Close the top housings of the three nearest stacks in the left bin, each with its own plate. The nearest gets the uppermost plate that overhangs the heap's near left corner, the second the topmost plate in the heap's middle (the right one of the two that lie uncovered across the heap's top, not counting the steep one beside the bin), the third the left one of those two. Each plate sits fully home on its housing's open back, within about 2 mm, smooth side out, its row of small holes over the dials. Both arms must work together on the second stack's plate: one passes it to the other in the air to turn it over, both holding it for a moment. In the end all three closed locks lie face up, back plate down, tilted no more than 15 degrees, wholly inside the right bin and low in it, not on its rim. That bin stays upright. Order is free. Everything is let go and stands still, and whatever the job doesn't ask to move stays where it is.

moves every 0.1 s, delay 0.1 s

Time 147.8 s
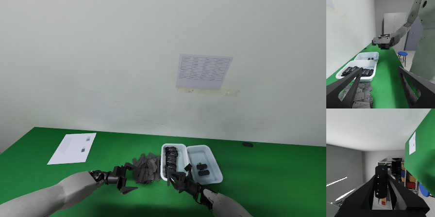C540 R508656305412473538471596500030e629637210 L472667303600500502502501400089e370600232 E500540

L542511496e518530500
L530508497e514525497
L531509496
L535514492
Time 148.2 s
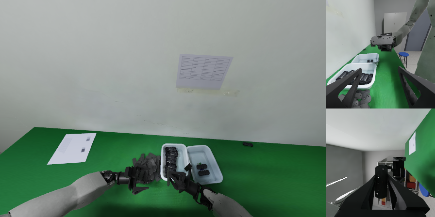C540 R508656305412473538471596500030e629637210 L486670303600499501501501400089e375608233 E500540

L528509496
L530503498
L529503499
L523502499e512517498
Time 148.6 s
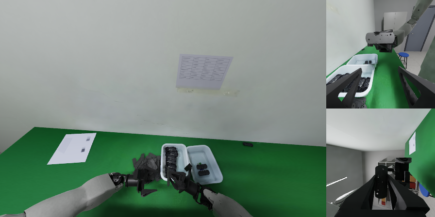C540 R508656305412473538471596500030e629637210 L496673302600500501501500400089e380614234 E500540

L522495499501501499500e509514497
L523490497
L519489493
L514484499
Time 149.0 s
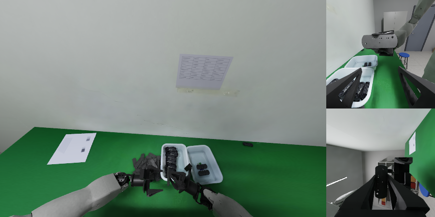C540 R508656305412473538471596500030e629637210 L504671301600499501501501400089e382617234 E500540

L508487500
L504491500
L502495502
L499499502
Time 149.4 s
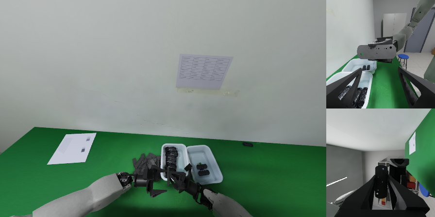C540 R508656305412473538471596500030e629637210 L508666300600498500500500400089e382617234 E500540

L499501502
hold
hold
hold
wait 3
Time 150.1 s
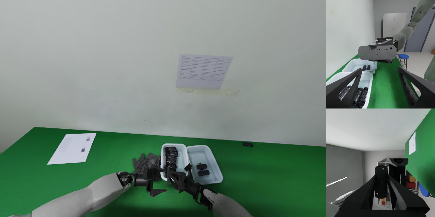C540 R508656305412473538471596500030e629637210 L508666300600499500500501400089e382617234 E500540

hold
L500499500
L501498501
L502494502
L502491503500500499500
L503489502500500498500
L503489502
